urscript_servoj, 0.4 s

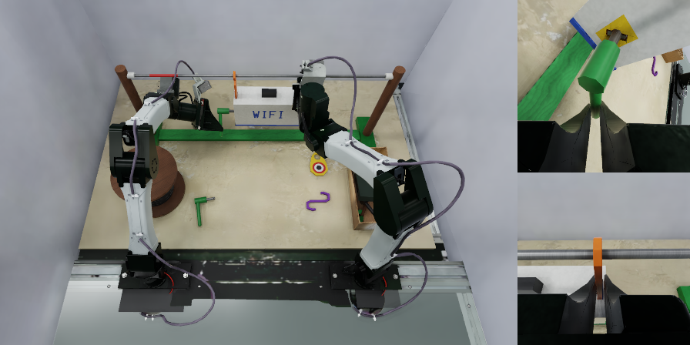R joints 29 99 72 19 28 4, 500 -125 247, 99 0 -14, 0 -100 0, 6. L joints -2 131 103 -38 66 21, 467 139 98, 14 -92 -38, -68 -36 63, 11. Camera -171 11 957, 48 -1 -88, 0 -100 1
servoj([0.5055, 1.7317, 1.2555, 0.3262, 0.4968, 0.0640]) # right
rq_move(237) # right
servoj([-0.0344, 2.2857, 1.8047, -0.6640, 1.1480, 0.3631]) # left
rq_move(222) # left

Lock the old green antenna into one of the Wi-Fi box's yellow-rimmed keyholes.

servoj([0.5051, 1.7317, 1.2597, 0.3172, 0.4958, 0.0661]) # right
rq_move(255) # right
servoj([-0.0366, 2.2860, 1.8054, -0.6630, 1.1471, 0.3626]) # left
rq_move(255) # left
